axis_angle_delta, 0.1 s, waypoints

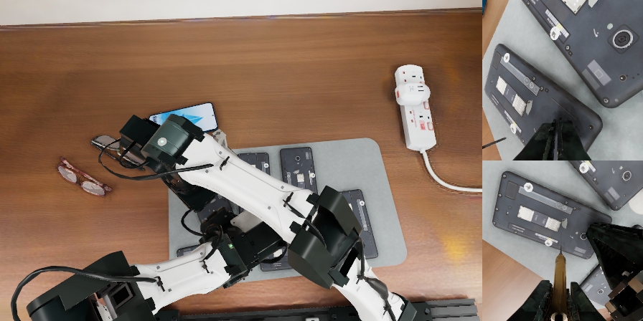R 250 106 117, -1 -3 -100, -72 -69 3, 10. L 226 55 24, 64 11 -76, -56 -61 -56, 0. Camera 35 20 886, 34 0 -94, -3 -100 -1

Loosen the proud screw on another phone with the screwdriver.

right position: -0.1 0.4 0.1; rotation: 0.77 0.16 -0.62 1.9; gripper: 0.0
left position: -0.3 0.1 -0.4; rotation: 0.58 0.81 -0.10 1.2
